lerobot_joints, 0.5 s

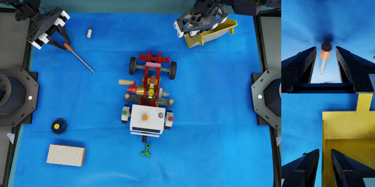R joints -33 8 21 -3 58 37, 212 -162 76, 7 2 -100, 36 -93 1, 15. L joints 69 5 46 -34 53 -50, 200 293 14, -27 -38 -88, 80 -60 1, 26. Camera -136 20 657, 23 -1 -97, 1 -100 1
{"right_j1.pos": -33.2, "right_j2.pos": 7.7, "right_j3.pos": 21.0, "right_j4.pos": -2.9, "right_j5.pos": 57.6, "right_j6.pos": 37.3, "right_grip.pos": 24, "left_j1.pos": 68.8, "left_j2.pos": 4.9, "left_j3.pos": 45.6, "left_j4.pos": -34.0, "left_j5.pos": 52.9, "left_j6.pos": -50.3, "left_grip.pos": 41}

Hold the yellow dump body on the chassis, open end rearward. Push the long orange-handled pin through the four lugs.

{"right_j1.pos": -33.3, "right_j2.pos": 7.7, "right_j3.pos": 21.1, "right_j4.pos": -2.5, "right_j5.pos": 57.4, "right_j6.pos": 37.1, "right_grip.pos": 0, "left_j1.pos": 68.6, "left_j2.pos": 5.0, "left_j3.pos": 45.7, "left_j4.pos": -34.2, "left_j5.pos": 52.6, "left_j6.pos": -50.1, "left_grip.pos": 0}
